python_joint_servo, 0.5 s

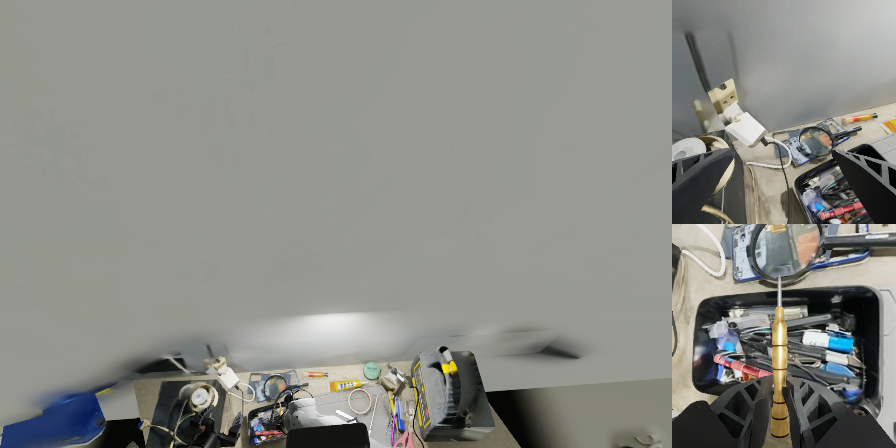R joints -83 -90 32 -79 75 34 -52, 249 153 77, 18 33 -93, 16 -94 -31, 12. L joints 144 -78 -117 -121 -9 12 -31, 263 313 238, 80 -20 -57, -27 -96 -4, 79. Camera -41 -8 1387, 68 -4 -73, -7 -100 0
right.servo_j([-1.446, -1.565, 0.555, -1.374, 1.305, 0.591, -0.906])
right.gripper.move(0.012)
left.servo_j([2.510, -1.366, -2.047, -2.120, -0.162, 0.206, -0.548])
left.gripper.move(0.079)

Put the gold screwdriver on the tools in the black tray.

right.servo_j([-1.435, -1.596, 0.532, -1.290, 1.275, 0.553, -0.851])
right.gripper.move(0.000)
